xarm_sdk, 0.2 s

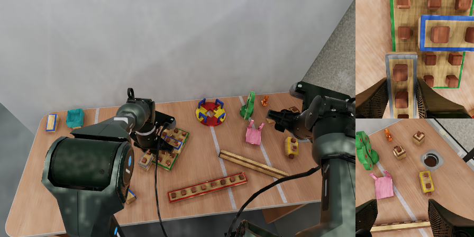R 242 -309 200, 44 -29 -85, -55 -84 0, 60. L 297 90 45, 0 -1 -100, -51 -86 1, 31. Camera -31 33 657, 59 -6 -80, -10 -100 0
right.set_servo_cartesian([242.1, -308.8, 200.4, 179.8, -31.7, -33.0])
right.set_gripper_position(512)
left.set_servo_cartesian([296.7, 89.6, 44.9, 179.3, -0.1, -30.6])
left.set_gripper_position(262)

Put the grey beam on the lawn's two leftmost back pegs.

right.set_servo_cartesian([242.1, -308.9, 200.2, 179.8, -31.7, -32.9])
right.set_gripper_position(507)
left.set_servo_cartesian([298.8, 88.0, 45.8, 179.5, -0.5, -30.5])
left.set_gripper_position(0)
